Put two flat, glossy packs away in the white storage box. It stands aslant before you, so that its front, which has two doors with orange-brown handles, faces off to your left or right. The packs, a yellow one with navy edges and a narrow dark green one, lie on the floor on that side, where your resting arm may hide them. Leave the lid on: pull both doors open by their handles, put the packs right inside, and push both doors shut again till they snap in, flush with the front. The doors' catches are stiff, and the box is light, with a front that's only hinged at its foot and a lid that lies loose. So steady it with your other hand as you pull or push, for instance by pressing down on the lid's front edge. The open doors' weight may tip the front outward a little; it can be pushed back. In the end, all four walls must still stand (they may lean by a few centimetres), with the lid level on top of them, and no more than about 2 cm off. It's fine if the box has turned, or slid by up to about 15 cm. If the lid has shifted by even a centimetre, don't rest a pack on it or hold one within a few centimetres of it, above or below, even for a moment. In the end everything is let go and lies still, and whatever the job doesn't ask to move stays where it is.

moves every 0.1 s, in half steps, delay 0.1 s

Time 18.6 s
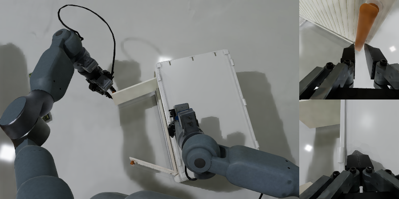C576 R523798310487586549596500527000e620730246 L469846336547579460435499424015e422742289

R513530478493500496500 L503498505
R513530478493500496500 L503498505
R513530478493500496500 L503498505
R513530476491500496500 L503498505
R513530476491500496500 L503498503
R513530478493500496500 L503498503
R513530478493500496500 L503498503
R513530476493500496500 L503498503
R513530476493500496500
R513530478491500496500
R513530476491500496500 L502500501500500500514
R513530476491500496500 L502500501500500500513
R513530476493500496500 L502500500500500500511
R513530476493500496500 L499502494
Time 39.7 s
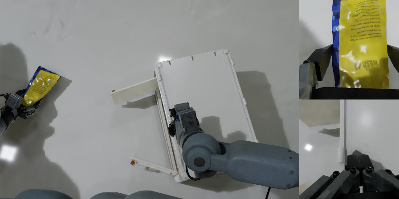C576 R523798310487586548596500527000e621719255 L394851341543560567584500446075e386738235

R508522483 L590498430501532496490
R508520483 L607500415501540496490
R508520483 L614496411502542493490
R508522483 L615496409502542491490
R508522483 L615496409502542493490
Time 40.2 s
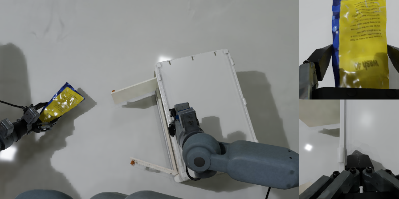C576 R523798310487586548596500527000e621719255 L417850322565556552564498423075e384737231

R508522483 L620496418504540493490e509510477
R508520483 L625496423504538493490e515518478
R508520483 L629496441504534493490
R508522483 L632494450502534493490
R508522483 L642496466502530493490
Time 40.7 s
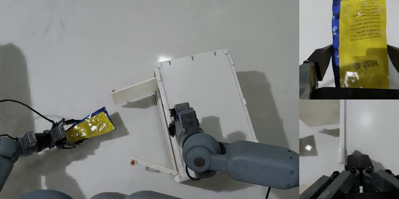C576 R523798310487586548596500527000e621719255 L447850305581551529535499406075e387740229

R508520483 L645498478502526493490
R508522483 L646498492502522493490e544546510
R508522483 L645500501503520495490e551550514
R508520483 L642496507503516495490
R508520483 L636496509501514498490
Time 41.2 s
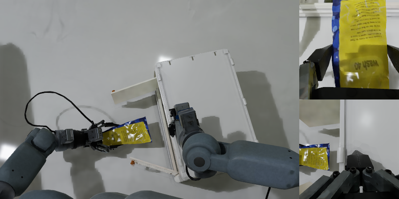C576 R523798310487586548596500527000e621719255 L482850302587548514516499401075e397750232

R508522483 L628498509501510498490
R508522483 L622498510501506498490
R508522483 L616500510
R508522483 L616498512
R508520483 L616496512
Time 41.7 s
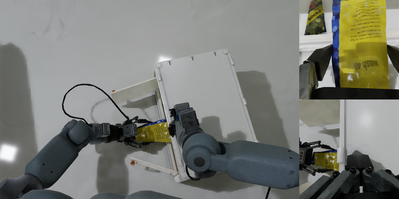C576 R523798310487586548596500527000e621719255 L512851305587547510511500401075e410759237

R508520483 L616496512
R508522483 L615498512
R508522483 L614500510
R508522483 L601502509
R508520483 L591502508
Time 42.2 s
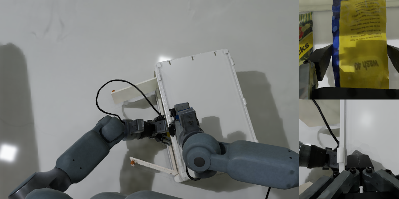C576 R523798310487586548596500527000e621719255 L540850308588547510511500401075e425765242

R508520483 L557522506
R508522483 L533538502
R508522483 L512548499
R508522483 L508544498
R508520483 L504532499e514500523
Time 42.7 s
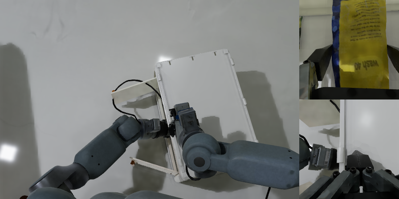C576 R523798310487586548596500527000e621719255 L549857309588546510511500401075e435768246

R508520483 L500524498e506498523
R508522483 L497516497500502502516
R508522483 L497510497500500500516
R508520483 L498506499500500500514
R508520483 L500504498498500500505
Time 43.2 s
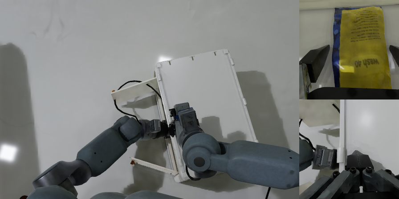C576 R523798310487586548596500527000e621719255 L549860309588546510511500401089e437768249

R508522483 L501500498
R508522483 L503500497
R508522483 L501500498
R508520483
R508520483
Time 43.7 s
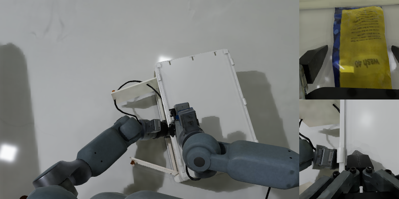C576 R523798310487586548596500527000e621719255 L549860309588546510511499401089e435767249

R508522483
R508522483
R508522483
R508520483
R508520483
R508522483
R507526480495500497500 L493486498500500502500
R508530475493500496500 L485472498501500504500
R508530475493500496500 L458460496501500504500
R508528475493500498500 L437458495501500504500
R508528475493500498500 L401470490
R510528475491500496500 L381478487
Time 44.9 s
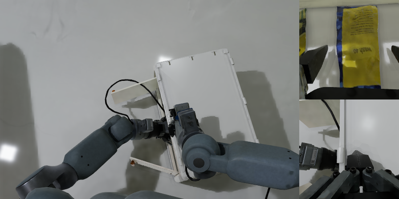C576 R523798310487586549596499527000e621719255 L536853307586550509511499401089e422764244

R510528475491500496500 L365488487
R508528475491500496500 L365488487
R508528475491500496500 L377486488500500500480
R508528475491500498500 L387486487500500500480
R509528477493498498500 L394484488502500500464
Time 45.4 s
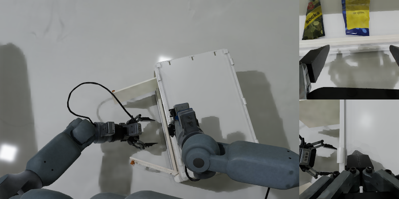C576 R523798310487586549596499526000e621719255 L504850304586550509511499401073e403754239

R511528477493500496500e501494504 L394484488500500500475
R511528477493500496500e500494506 L394486488500500502463
R511528477491500496500 L396486489502500501474
R510528475491500496500 L418488484500502500466
R511528477491500496500 L437492479500502498478
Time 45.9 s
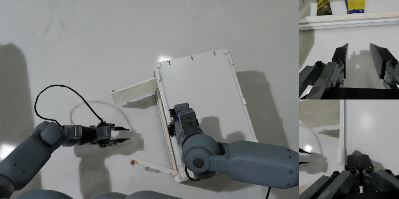C576 R523798310487586549596499526000e621718256 L478846300587549509510500401018e391744234

R511528477493500496500 L473492449500506494484
R511528477493500496500 L496494419500510492493
R511528477493498496500 L509496397500510492500
R511528477493498498500 L509498390500508494500
R511528477493500498500 L509500399
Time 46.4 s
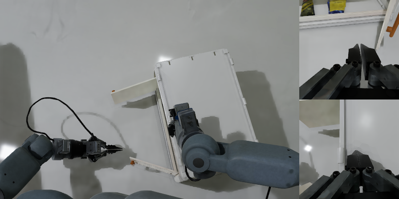C576 R523798310487586549596500527000e621718256 L477844281590544504504500400004e388741229

R510528475491500496500 L512500408e494484444
R510528475491500496500 L537496443e507502455
R510528475491500496500 L564494478
R511528477493500496500e499496504 L562492540503498495500
R511528477493500496500e499494504 L543494580502500493500
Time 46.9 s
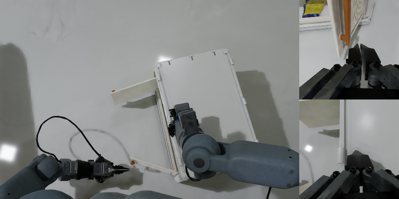C576 R523798310487586549596500527000e621717256 L487845270590543502503499400004e390742223

R510528475491500496500 L535498605503500495500
R510528475491500496500 L539500606503498495500
R510528475491500496500 L554500592500498494500
R508528475491500496500 L560502584500500494500
R508528475493500496500 L562500565
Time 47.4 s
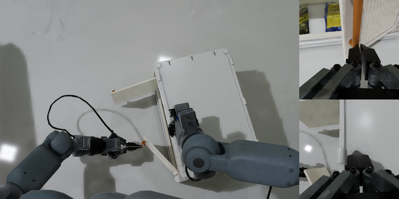C576 R523798310487586549596499526000e621716257 L499844293592538503503499400004e399752232

R510528475493500498500 L554500550
R510528475491498498500 L550502533
R510528475491498496500 L550500527e538524511
R510528475491500496500 L542500518e530520505
R508528475491500496500 L543490522
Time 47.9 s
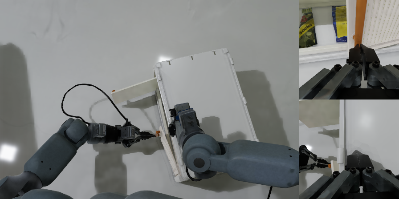C576 R524798310487586549596499526000e621716257 L509846300592539502503498400002e407758238

R504528474491500498500 L531486517
R504528474491500498500 L519488512
R506528474491500498500 L503496505
R506528474491498498500
R506528474491498498500
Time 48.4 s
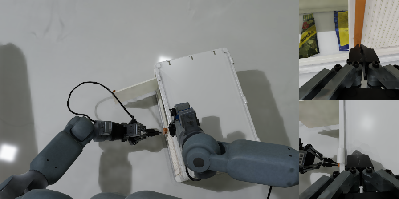C576 R523798310487586549596499527000e621716257 L513844302593538503503499400002e410759239

R508528473491500496500
R510528475493500496500
R510528475493500496500
R510528475491500496500
R510528475491500496500
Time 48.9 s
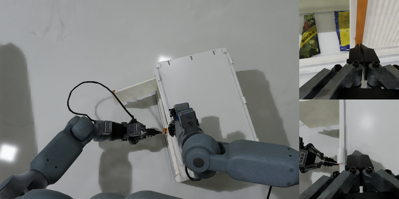C576 R523798310487586549596499526000e621716257 L513844302593538503503500400002e409758239

R508528475491500496500 L483500498
R508528475493500498500 L466498496
R508528475493500498500 L422500501500496500500
R510528475491500496500 L391498509500492502500
R510528475491498496500 L369506529498486507500
R510528475491498496500 L369504543497480505500
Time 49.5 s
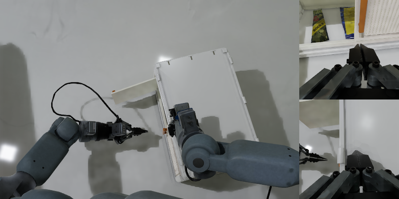C576 R523798310487586549596499527000e621716257 L494843305592538508509500400002e403754238

R510528475493500498500 L372504555499480504500
R510528475493500496500 L372508557499484504500
R510528475493500496500 L385508574499490504500
R510528475491500496500 L397508590501494504500e524512562
R510528475491500496500 L427502605e541518582
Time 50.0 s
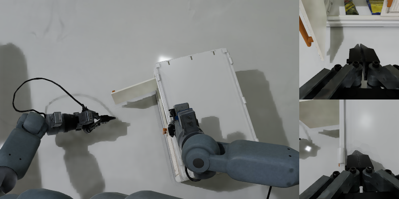C576 R523798310487586549596499527000e621716257 L465844321590540517519500402002e400751244

R510528475491500496500 L451502609
R510528475491500496500 L494500592
R510528475491500496500 L521502575
R510528475491500496500 L550504525
R510528475491500496500 L558502492498502499500
